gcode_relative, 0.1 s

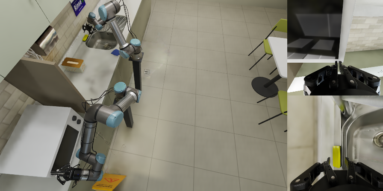R 714 -497 82, 53 1 -85, -85 -1 -53, 58. L 217 1049 263, 81 12 57, -14 99 0, 9. Camera -353 928 1293, 10 -47 -87, -98 -21 0

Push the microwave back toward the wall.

T1 G91 G1 X0.0 Y0.0 Z0.0 A0.0 B0.0 C0.0 S58.2
T2 G91 G1 X0.3 Y0.0 Z0.0 A0.0 B0.0 C0.0 S8.4
